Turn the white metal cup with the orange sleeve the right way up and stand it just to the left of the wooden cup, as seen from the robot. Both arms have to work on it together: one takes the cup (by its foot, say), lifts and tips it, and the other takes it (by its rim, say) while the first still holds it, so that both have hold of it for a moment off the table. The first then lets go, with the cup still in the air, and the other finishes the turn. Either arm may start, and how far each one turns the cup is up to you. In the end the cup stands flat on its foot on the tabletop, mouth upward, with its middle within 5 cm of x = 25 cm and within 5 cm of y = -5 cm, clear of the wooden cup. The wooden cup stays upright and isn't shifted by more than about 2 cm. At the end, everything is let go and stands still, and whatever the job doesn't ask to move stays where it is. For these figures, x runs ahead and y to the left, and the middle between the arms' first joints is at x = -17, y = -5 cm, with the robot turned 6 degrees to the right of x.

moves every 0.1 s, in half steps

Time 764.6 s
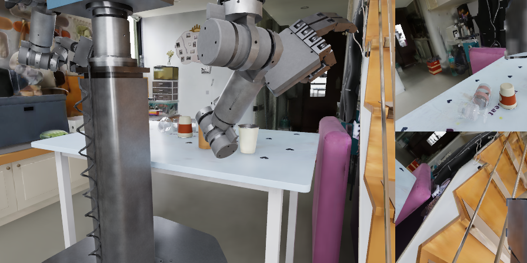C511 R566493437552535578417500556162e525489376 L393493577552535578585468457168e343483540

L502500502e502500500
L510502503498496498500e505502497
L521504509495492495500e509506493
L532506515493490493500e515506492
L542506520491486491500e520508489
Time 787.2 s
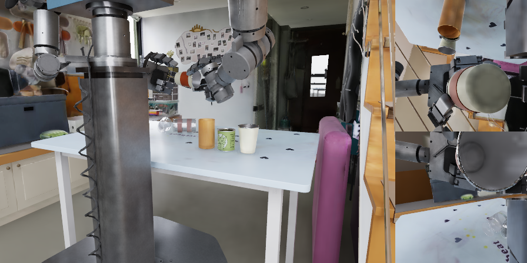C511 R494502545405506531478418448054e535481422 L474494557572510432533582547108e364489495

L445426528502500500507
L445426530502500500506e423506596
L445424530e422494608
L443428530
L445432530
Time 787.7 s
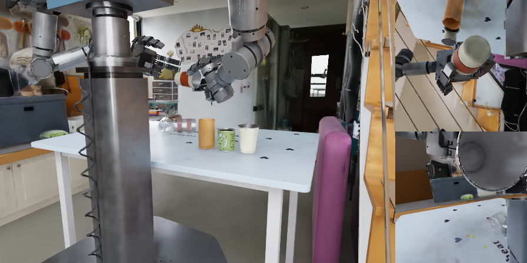C511 R494502545405506531478418448054e535481422 L460474565572509432534582546118e346489518

L469464520
L489494506506502503500
hold
hold
hold
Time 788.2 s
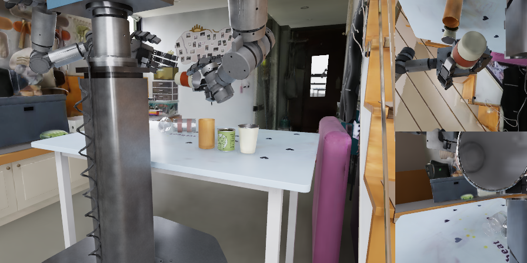C511 R494502545405506531478418448054e535481422 L457470567572510431534581548118e339484529

hold
R494504499499498496500e500500500
R476516497498492486500e497498506
R455530491496482471500e496494512
R441546487494474457500e494492515
R434558482494470445500e491488521
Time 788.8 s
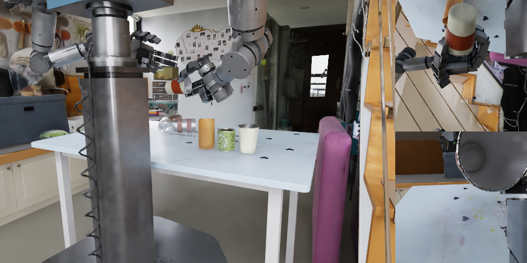C511 R484508543405527518468422446054e534480424 L457471567572510431534581548118e339484529

R437570477495466435500e491486523
R444580470496462431500e488484525
R462582470499462425500e488484525
R482580473501460421500e486482524
R500576476501462421500e487482522
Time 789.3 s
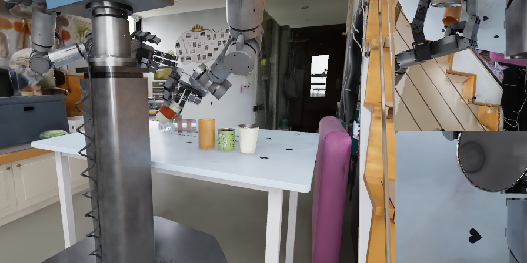C511 R472532535453587486443458430054e531475431 L457471567572510431534581548118e339484529

R515566482503464426500e487484522
R524554487504466432500e487484518
R533540495505472438500e489486517
R531528498505476450500e492488513
R526518502505482464500e495492509
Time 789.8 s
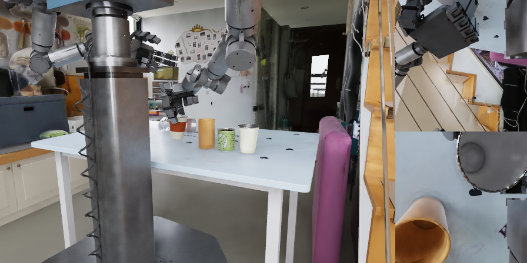C511 R479544532512598485450493413054e528471435 L457471567572510431534581548118e339484529

R518508503503490478500e497496506
R506502501501498492500e498498502
hold
hold
hold
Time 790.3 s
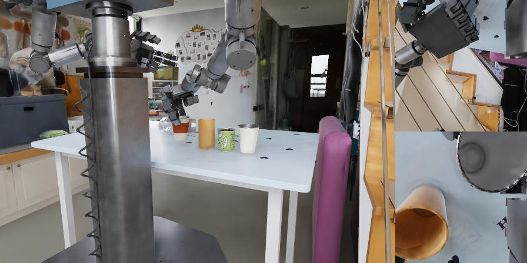C511 R481545532520597486452497412054e527471436 L457471567572510431534581548118e339484529

hold
R500502500
R500504500
R500504500
R500504500
R500504500
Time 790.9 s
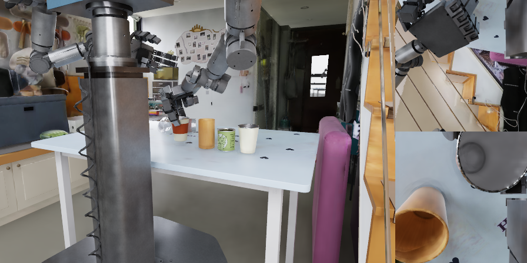C511 R481546532519597486452497412054e527470436 L457471567572510431534581548118e339484529

R500504500
R500506500
R500506500
R500504500
R500504500
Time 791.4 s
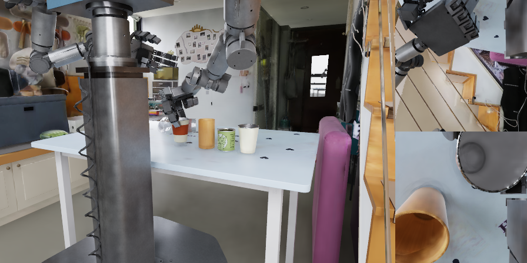C511 R481547532519597486452497412054e526470437 L457471567572510431534581548118e339484529

R500504500
R500504500
hold
R500504500
R500506500e499492508
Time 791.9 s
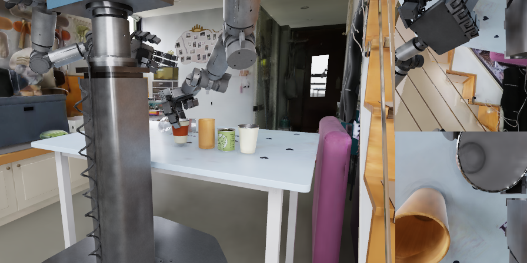C511 R481548532519597486452497412054e525470437 L457471567572510431534581548118e339484529

R500504500e499492508
R500506500
R500504500
R500504500
R500504500
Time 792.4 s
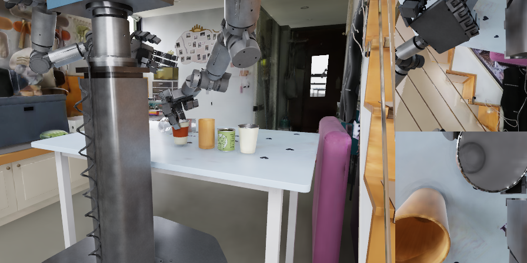C511 R481550532519597486452497412054e524469438 L457471567572510431534581548118e339484529

R500504502
R500506500
R500504500
R498504500
R500504500
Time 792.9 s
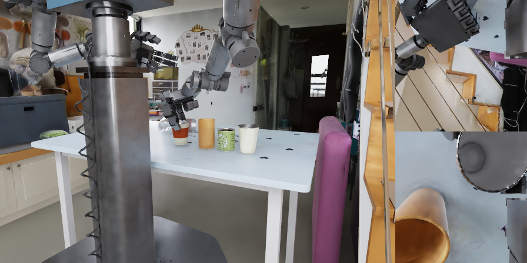C511 R481551532519597486452497412054e523469438 L457471567572510431534581548118e339484529

R500504500
R500504500
R500506500
R500500500
R500500500
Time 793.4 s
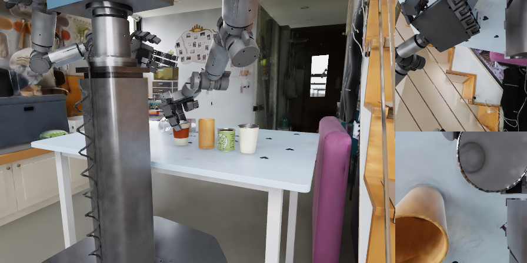C511 R481551533520597487452498412054e522469438 L457471567572510431534581548118e339484529

hold
hold
hold
R500500500500500500540
R500500500500500500540
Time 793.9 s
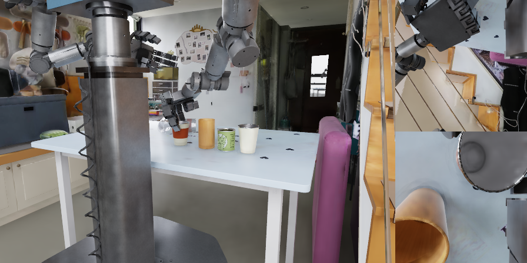C511 R481551533519597486452497412083e522469438 L457471567572510431534581548118e339484529

R500500500500500500528
R500500500500500500515
hold
hold
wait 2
R500480500
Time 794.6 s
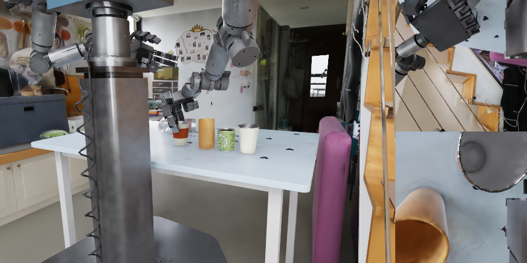C511 R481551533519597487452497412106e522469438 L457471567572510431534581548118e339484529

R500462498
R495436493
R499416492
R502410486499502506500
R499412480
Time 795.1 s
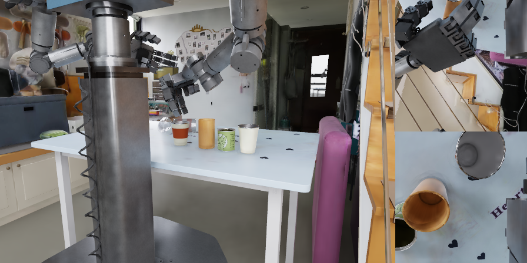C511 R483534531522597487453499412106e534473433 L457471567572510431534581548118e339484529

R502416470499502504505
R499416464499500504505
R497456477
R497488495
hold
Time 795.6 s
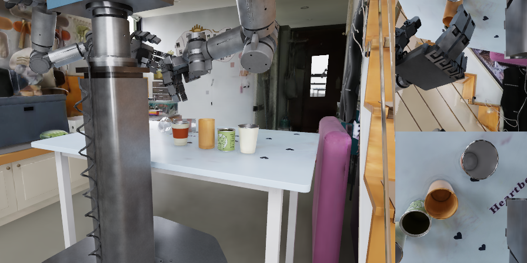C511 R483519525520597486452497412111e541473430 L457471567572510431534581548118e339484529

hold
hold
hold
hold
hold
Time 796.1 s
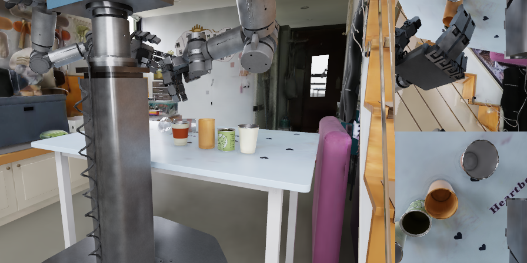C511 R483519525520597486452497412111e541473430 L457471567572510431534581548118e339484529

hold
hold
hold
hold
hold
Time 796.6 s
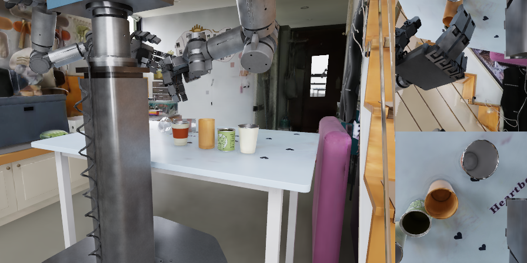C511 R483519525520597486452497412111e541473430 L457471567572510431534581548118e339484529

hold
hold
hold
hold
hold
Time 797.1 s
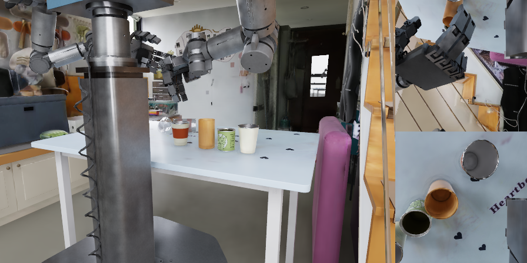C511 R483519525520597486452497412111e541473430 L457471567572510431534581548118e339484529

done
